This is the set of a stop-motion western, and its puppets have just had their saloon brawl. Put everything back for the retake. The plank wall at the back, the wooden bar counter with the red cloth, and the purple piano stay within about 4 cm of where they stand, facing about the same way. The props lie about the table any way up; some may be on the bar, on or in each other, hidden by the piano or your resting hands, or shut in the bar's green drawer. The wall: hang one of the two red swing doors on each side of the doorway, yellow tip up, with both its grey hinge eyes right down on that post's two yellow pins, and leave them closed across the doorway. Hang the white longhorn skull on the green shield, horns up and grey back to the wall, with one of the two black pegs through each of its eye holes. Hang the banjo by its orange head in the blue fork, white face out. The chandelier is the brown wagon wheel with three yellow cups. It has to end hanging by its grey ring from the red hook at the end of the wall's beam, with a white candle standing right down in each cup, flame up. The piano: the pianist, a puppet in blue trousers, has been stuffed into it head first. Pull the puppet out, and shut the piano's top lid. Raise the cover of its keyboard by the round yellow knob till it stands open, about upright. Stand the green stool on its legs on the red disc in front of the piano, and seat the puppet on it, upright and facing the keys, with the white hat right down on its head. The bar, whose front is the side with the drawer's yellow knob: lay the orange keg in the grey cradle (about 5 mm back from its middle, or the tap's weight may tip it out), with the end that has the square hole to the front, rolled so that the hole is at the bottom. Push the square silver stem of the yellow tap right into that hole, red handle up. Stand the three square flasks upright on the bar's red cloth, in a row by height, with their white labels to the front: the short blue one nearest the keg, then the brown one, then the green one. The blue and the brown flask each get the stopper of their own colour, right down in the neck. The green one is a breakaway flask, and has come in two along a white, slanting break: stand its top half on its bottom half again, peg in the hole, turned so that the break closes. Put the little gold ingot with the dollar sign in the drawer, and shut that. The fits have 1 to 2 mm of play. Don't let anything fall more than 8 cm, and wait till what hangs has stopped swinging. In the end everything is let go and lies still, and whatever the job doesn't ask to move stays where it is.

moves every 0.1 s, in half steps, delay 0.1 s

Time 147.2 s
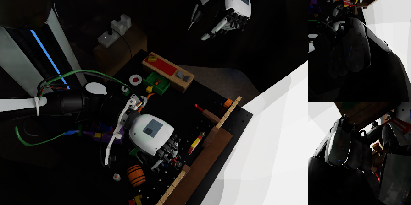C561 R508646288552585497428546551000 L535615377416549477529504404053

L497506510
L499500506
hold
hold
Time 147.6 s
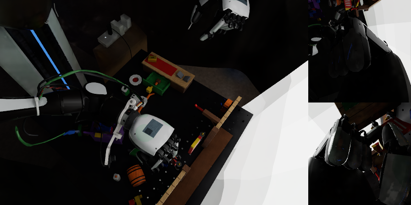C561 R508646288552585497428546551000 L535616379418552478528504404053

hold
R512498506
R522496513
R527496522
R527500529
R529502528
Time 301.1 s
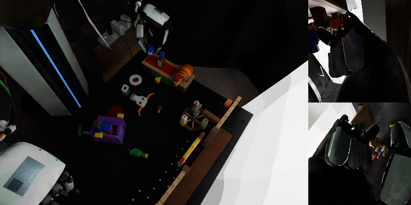C561 R452616269525591534418500558022 L498647384489550414599499486021

L501518504501498502490
L501516502
L501514502501500502490
L501512502
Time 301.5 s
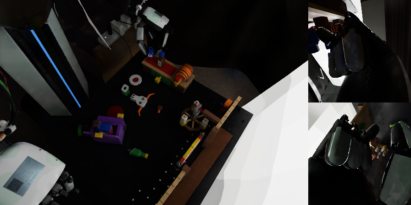C561 R452616269525591534418500558022 L498650385489551415599500487021

L503506500
hold
hold
hold
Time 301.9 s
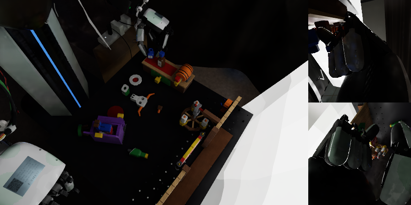C561 R452616269525591534418500558022 L498652385488551415599501487021

hold
L497504500496496501490
L494510499494494502490
L492516499
L492518499
L497512500
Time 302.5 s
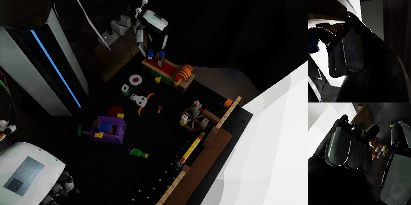C561 R452616269525591534418500558022 L498653385490549413599501489021

L497510500
L499508498
L500506500
hold
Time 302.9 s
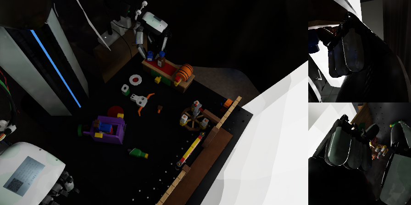C561 R452616269525591534418500558022 L497655385490549413599501489021

hold
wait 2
L500502500500500500519
L500502500500500500519
L500502500500500500515
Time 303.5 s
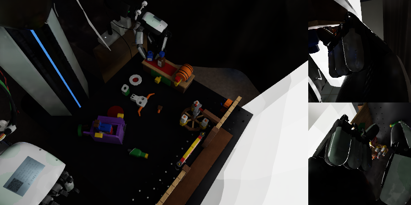C561 R452616269525591534418500558022 L498655384490548413599501489023

L498502501500500500509
L498502501500500500506
L498502501501500502505
L498502501501500502505
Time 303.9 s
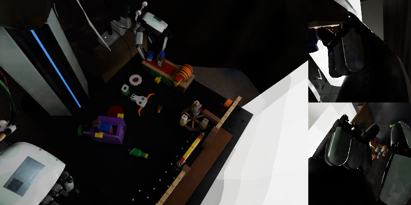C561 R452616269525591534418500558022 L498655384490548413599500489028

L498500501501500502505
hold
hold
hold
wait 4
